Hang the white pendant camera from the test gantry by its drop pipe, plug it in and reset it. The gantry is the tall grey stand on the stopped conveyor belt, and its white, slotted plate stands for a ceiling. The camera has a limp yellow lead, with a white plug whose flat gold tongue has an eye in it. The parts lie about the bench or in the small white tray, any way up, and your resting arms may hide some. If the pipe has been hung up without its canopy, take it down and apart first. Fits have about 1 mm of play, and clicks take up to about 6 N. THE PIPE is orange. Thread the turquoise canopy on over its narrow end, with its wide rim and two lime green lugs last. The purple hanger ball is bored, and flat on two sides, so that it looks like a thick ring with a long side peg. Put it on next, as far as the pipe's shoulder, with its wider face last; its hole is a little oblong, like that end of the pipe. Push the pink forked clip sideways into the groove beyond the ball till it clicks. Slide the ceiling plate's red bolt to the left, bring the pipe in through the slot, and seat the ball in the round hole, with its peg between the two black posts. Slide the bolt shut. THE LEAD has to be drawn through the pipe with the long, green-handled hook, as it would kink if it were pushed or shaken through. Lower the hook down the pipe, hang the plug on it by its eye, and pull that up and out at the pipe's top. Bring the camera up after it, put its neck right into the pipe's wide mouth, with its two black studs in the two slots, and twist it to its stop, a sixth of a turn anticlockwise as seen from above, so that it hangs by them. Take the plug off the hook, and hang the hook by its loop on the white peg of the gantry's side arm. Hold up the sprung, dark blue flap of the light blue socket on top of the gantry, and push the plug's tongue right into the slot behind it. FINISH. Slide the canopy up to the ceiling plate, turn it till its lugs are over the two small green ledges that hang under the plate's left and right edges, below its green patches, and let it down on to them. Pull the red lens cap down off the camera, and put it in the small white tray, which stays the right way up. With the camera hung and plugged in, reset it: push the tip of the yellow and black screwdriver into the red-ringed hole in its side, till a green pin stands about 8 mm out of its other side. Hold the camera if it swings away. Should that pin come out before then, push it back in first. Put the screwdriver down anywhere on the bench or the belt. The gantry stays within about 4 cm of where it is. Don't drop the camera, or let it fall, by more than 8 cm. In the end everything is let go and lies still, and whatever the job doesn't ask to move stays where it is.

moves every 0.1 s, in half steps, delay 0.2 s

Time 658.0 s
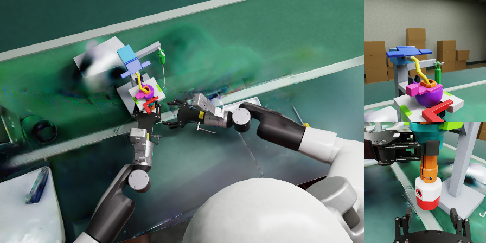C570 R478739343405523520520501598068e609699295 L468711344509501600600500491041e422695212

L495494502502534501490e486484493
L493496501502534501490
L493498501501534503490
L493496501501534503490
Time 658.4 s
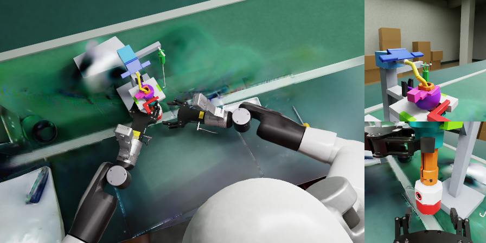C570 R478739343405523520520501598068e609699295 L469710344535501594594499465041e418691211

L494496504502534501490
L496496504502534501490
L496498504501534503490
L496498504499534502490
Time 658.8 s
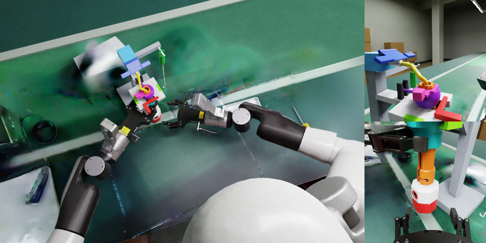C570 R478739343405523520520501598068e609699295 L469710343558500581581500442041e417688215

L496498504500534500490
L496500504502532501490e532498561
L496502504502528501490
L497502505500514500490
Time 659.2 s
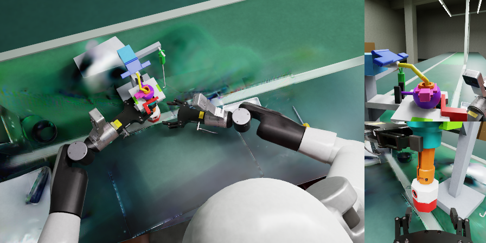C570 R478739343405523520520501598068e609699295 L469710343577501564564500423041e420686225

L496502507
hold
hold
hold
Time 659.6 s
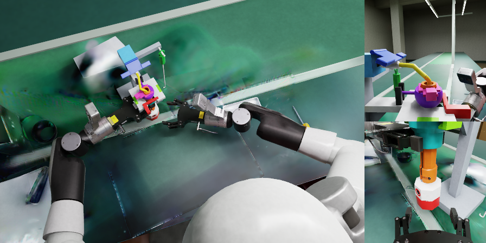C570 R478739343405523520520501598068e609699295 L469711344583500556556500417041e424686232

hold
hold
hold
L498500499500500500517
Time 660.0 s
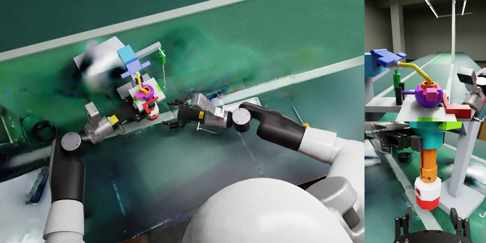C570 R478739343405523520520501598068e609699295 L468711344583500556556500417041e424686232

L500500500500500500517
L500500500500500500514
hold
hold
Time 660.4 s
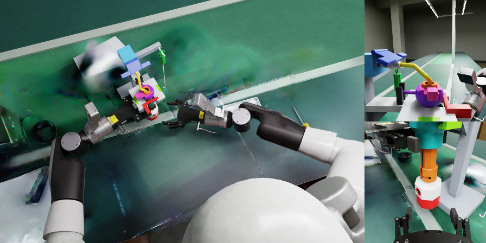C570 R478739343405523520520501598068e609699295 L468711344583501556556500417055e424686232

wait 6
R479504501502506501500
R462510501502512501500
R454510497501510503500
R462508501501508503500
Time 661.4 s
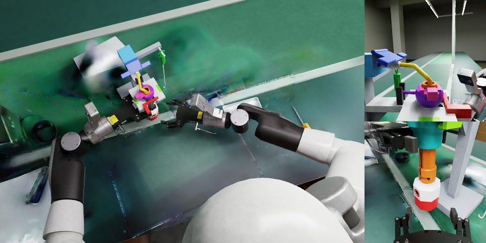C570 R476739343406523523524500597068e607700294 L468711344583501556556500417056e424686232

R470506503501508503500
R482502500
R486502502
R486504506
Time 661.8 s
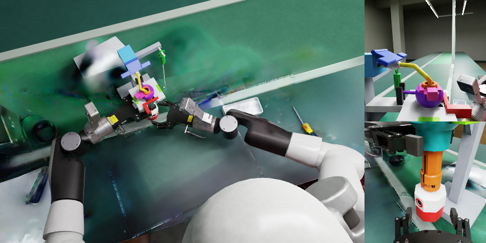C570 R469741343407521529529499596068e601705293 L468711344583501556556500417056e424686232

R485504504
R485504504
R485504504
R485502504
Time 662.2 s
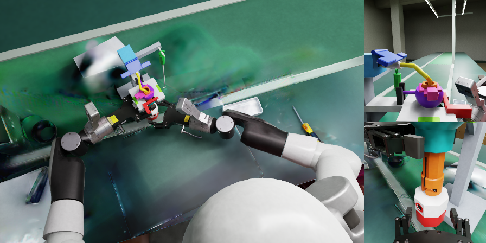C570 R466742344407521529530499596068e599706293 L468711344583501556556500417056e424686232

R490502502
R496502500
hold
hold
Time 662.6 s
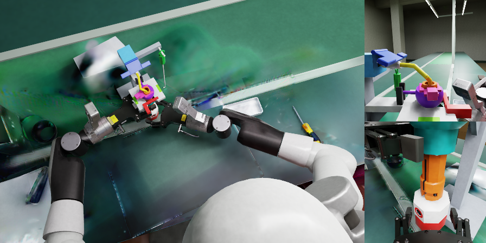C570 R464742345407521529530499595068e596707294 L468711344583501556556500417056e424686232

hold
R500500500500500500460
R500500500500500500460
R500500500500500500460
R500500500500500500460
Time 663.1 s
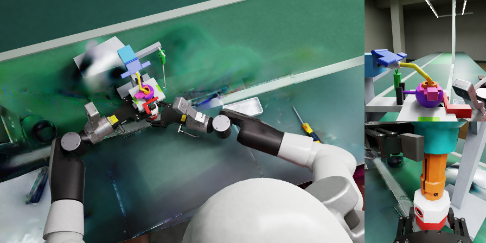C570 R464742345407521529530499596054e596707294 L468711344583501556556500417056e424686232

R500500500500500500460
R500500500500500500460
hold
hold
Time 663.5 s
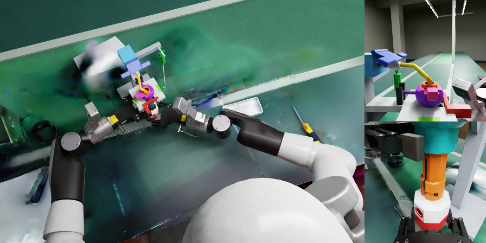C570 R464742345407521529530499596051e596707294 L468711344583501556556500417056e424686232

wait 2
R500508500
R500516500
R500522500
R501528498
R504532497
R507536495498500495490
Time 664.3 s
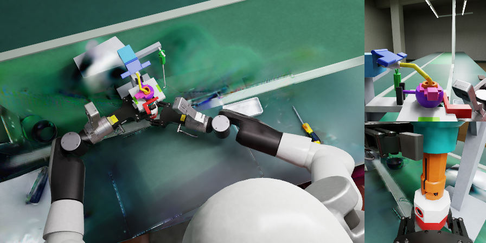C570 R463742345406519529530499595051e595708294 L468711344583501556556500417056e424686232

R508542493496500494490
R508546493496500491490
R510546494496500491490
R511544492496500491490
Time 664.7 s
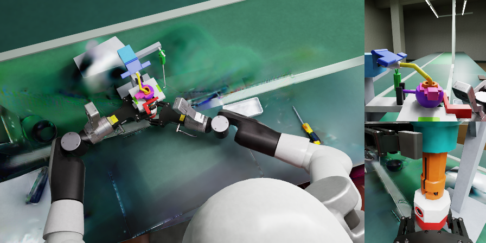C570 R462742346406517530530499595051e594708293 L468711344583501556556500417056e424686232

R512544490496500489490
R513544491496500489490
R514544489494500490490
R513544488494500490490
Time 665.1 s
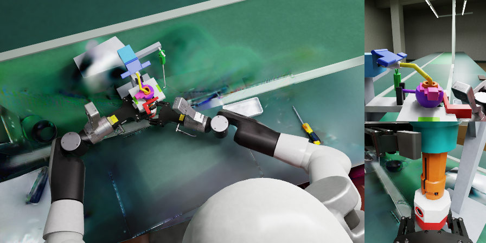C570 R462742346406516530530498595051e593709293 L468711344583501556556500417056e424686232

R512544490496500489490
R513544491496500489490
R523546485490500484490
R530548480486500479490
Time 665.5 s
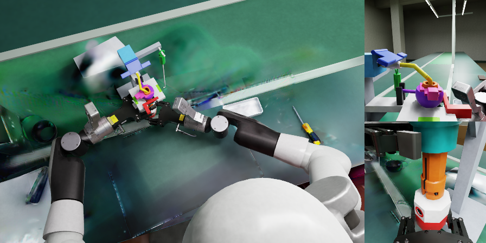C570 R462742346406516530530498595051e594708293 L468711344583501556556500417056e424686232

R535546480486502479490
R519506489494502490490
R512500499
R507500504
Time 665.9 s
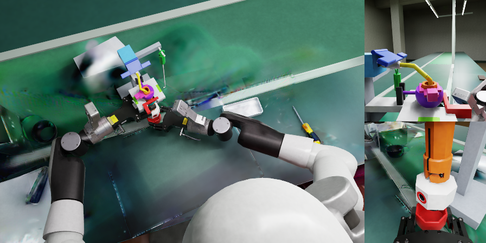C570 R466749342409529528530502595051e597707293 L468711344583501556556500417056e424686232

R504502504
R505506503
R506508501498500499490
R506510501
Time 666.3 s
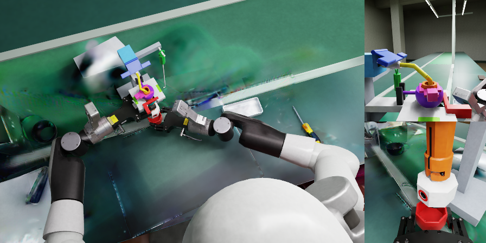C570 R467750342409531528530502595051e598707293 L468711344583501556556500417056e424686232

R506510501497502496490
R506508501
R504508500
R506506501
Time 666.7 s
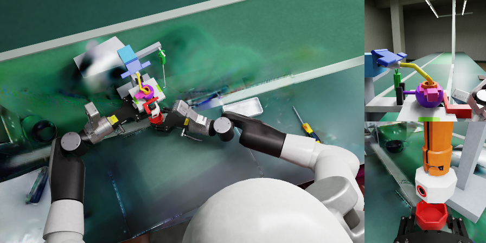C570 R468751342409532528530503595051e598707293 L468711344583501556556500417056e424686232

R504504500
hold
hold
hold
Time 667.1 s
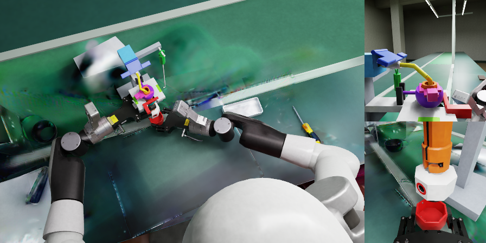C570 R468752342410533528531503595051e599706293 L468711344583501556556500417056e424686232

R531496505501494494490 L482506487499498502513
R559490507501488489490 L466512474498496504513
R571486515501488489490 L456516471496494503509
R571486515501488489490 L475516478494488504500
R573486515502486487490 L488518487493484505500
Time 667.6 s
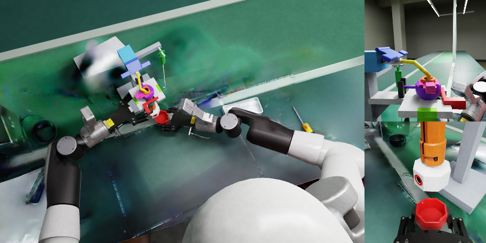C570 R475751342410536523525502597051e604702295 L464712341582502557557501418068e422685228

R571488515502488487490 L499518484493486505500
R571486515502488487490 L500518487491484504500
R572486514501488489490 L504518488491484504500
R569486515503488490490 L505516489493486505500
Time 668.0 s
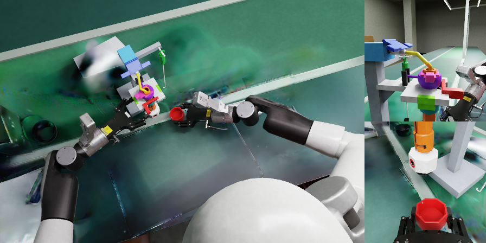C570 R489748344411544514516500599051e613692297 L461715338575507566567499425069e417685220

R570486513503488490490 L507516490493486505500
R572484514502488487490 L505518491491484504500
R569486515502488487490e526462497 L505518489492484503500
R569484515501488489490e521464497 L505516489493484505500
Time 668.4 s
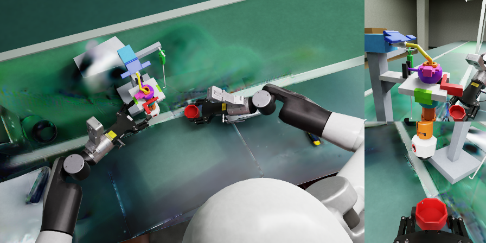C570 R503746346414550506506499600051e620683299 L462717337566513574575497434069e414685213

R573488515501488489490 L507518490493484505500
R571488515502488487490 L506514492493486505500
R568486516502488487490 L507516490491486504500
R570482517503488490490 L506516492491484504500e504512479
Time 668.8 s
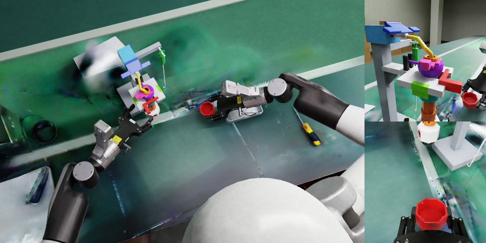C570 R517743347418557497496499600051e625674298 L462720336555519581583496444069e413685208

R569482519503488490490 L507516490494486504500e505514482
R570484517501488489490 L505512494494484504500
R568482516503488490490 L503514495493484505500
R563484518503490490490 L506510492494486504500
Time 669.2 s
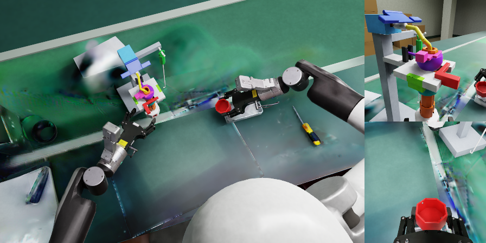C570 R531741349423563489486499599051e627667299 L463724334545526585589496454069e414686204

R538490513502494492490 L504508493496492503500
R530490511503496495490 L504508496497494501500
R532488507502494496490 L501510498496492503500
R533490510502494496490 L504508496495492502500
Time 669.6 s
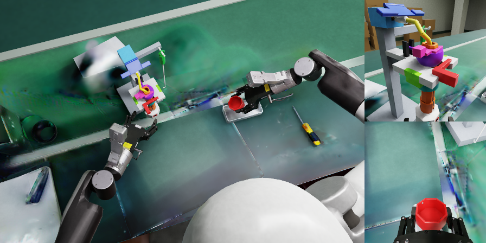C570 R541739351428567485479499598051e628663299 L463725334537530588593497462069e414687203

R524492510502496496490 L506506496497494501500
R519492507502496496490 L505504498497496501500
R515492505 L505504498
R514492507501498498490 L505502498500498500500
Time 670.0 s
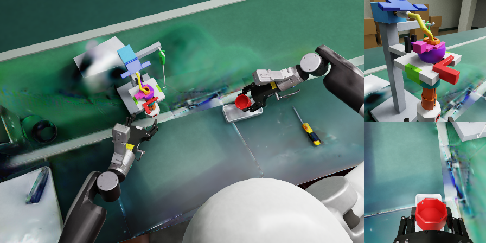C570 R547738351430570482475500597051e629661298 L463727333532532589595497467069e414688202

R514494507 L503504499499496502500
R512494506501498498490 L503504499
R513494505501496498490 L505504498497498501500
R506494505 L503504499
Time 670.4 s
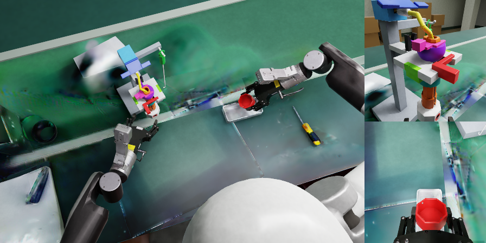C570 R550737352432571481474500596051e629661298 L464727333529533590595497470069e414688202

R502494505
R499496502
R499496502
R499496502
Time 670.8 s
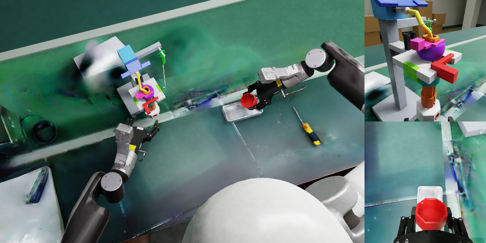C570 R551737352433571480472500596051e629661299 L464728333529534589595497470069e415688202

R499496502
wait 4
R487514498
R478528495497500501490
R471536492496500504490
R471536490496500504490
R484524492
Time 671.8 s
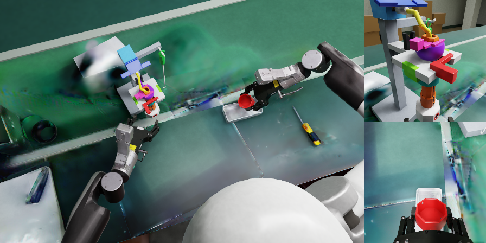C570 R549739352432571480472500596051e628664299 L464728333529534589595497470069e415688203

R491524495
R494528499
R491530495
R493516496
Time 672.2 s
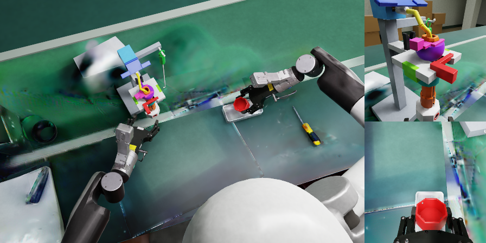C570 R546744351431569479472501596051e626668300 L464728333529534589595497470069e415688203

R496514498
R498518499
R498520499
R498518499
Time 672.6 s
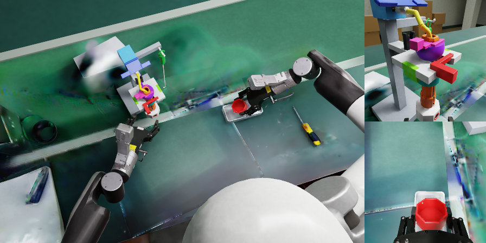C570 R545748351431569479472501596051e625671300 L464728333529534589595497470069e415688203

R498518499e495500506
R497518496e495498506
R500508500
hold
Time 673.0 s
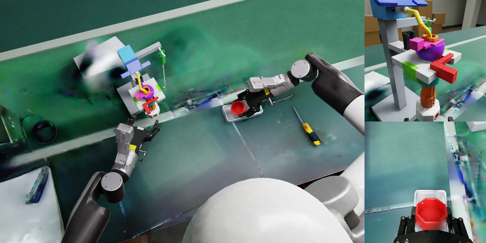C570 R545751351431569479472502596051e624672300 L464728333529534589595497470069e415688203

hold
hold
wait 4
R500500500499500502514
R500500500499500502511
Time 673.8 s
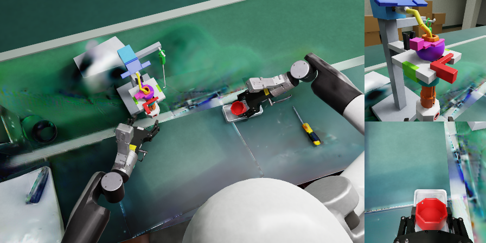C570 R545752351431569479472501596051e624672301 L464728333529534589595497470069e415688203

R499502497500500500509
hold
hold
hold
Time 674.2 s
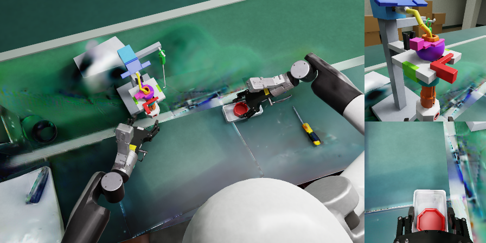C570 R545751351430569479472501596060e624672301 L464728333529534589595497470069e415688203

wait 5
R513458500500504500506
R527416500500506500506
R552434495501518498500
R565476481501530498500
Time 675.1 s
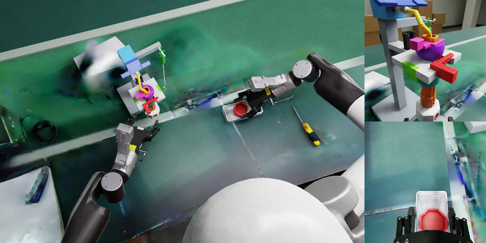C570 R546746350430568480474502597063e626667300 L464728333529534589595497470069e415688203

R554506473498520495500
R556514470496520494500
R556510470499530497500
R548512475496520494500
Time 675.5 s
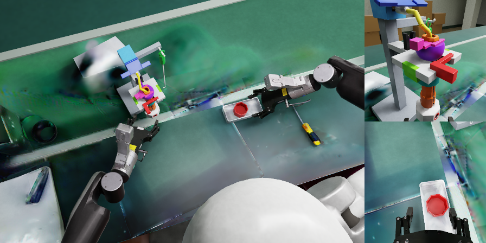C570 R556740348427568493491501600065e631647296 L464728333529534589595497470069e415688203

R548510472497520496500
R554508473500530500500
R546510476497520496500
R543508477497520496500
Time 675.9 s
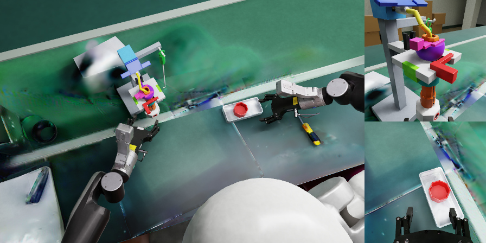C570 R565742345428569507510501600065e630634294 L464728333529534589595497470069e415688203

R553508475500532500500
R541510476498520499500
R541510476496520498500
R552508477500532500500
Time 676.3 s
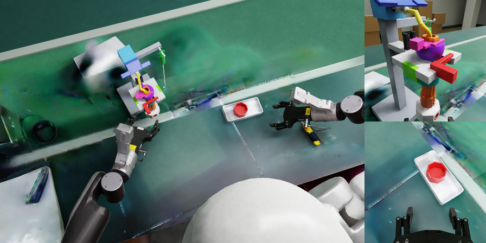C570 R575744340431570519527501596065e629627293 L464728333529534589595497470069e415688203

R540508478498522499500
R539508475498520499500
R553506475500530500500
R541508476496522498500
